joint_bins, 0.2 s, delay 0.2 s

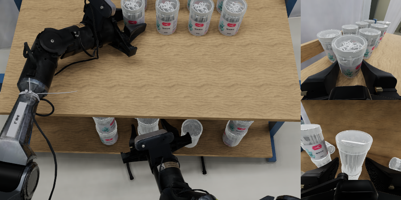R joints 57 111 -52 63 -48 -35, 362 7 149, 92 22 -33, 24 -97 1, 66. L joints -12 126 -120 -61 44 67, 557 34 310, 57 -74 -35, -79 -61 1, 47. Camera 5 20 989, 45 -2 -89, -5 -100 0

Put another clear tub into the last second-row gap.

128 128 128 128 128 128 171 128 127 129 128 128 128 10
